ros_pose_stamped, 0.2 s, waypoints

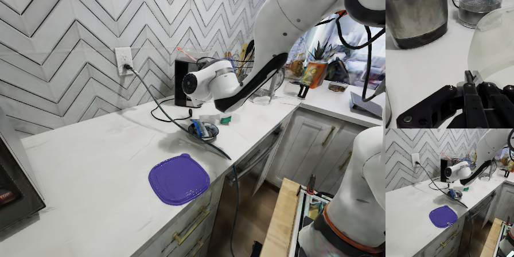R 532 -318 105, 1 -92 -39, -100 1 -6, 6. Camera 206 432 408, 48 -70 -53, -80 -59 6
pose: {position: {x: 0.5320, y: -0.3178, z: 0.1053}, orientation: {x: 0.573, y: -0.605, z: 0.406, w: 0.377}}
gripper: {position: 0.0062}

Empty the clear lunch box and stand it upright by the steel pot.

pose: {position: {x: 0.5310, y: -0.3419, z: 0.1229}, orientation: {x: 0.549, y: -0.608, z: 0.420, w: 0.391}}
gripper: {position: 0.0000}
